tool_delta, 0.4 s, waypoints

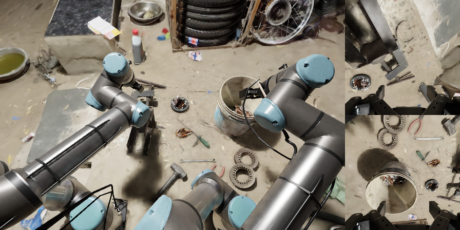R 317 567 466, -3 88 47, -100 -3 -1, 87. L -196 672 636, -6 85 53, -82 -34 46, 88. Camera 989, 1 83 56, 100 -1 0

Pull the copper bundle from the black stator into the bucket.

L441355624492496554500
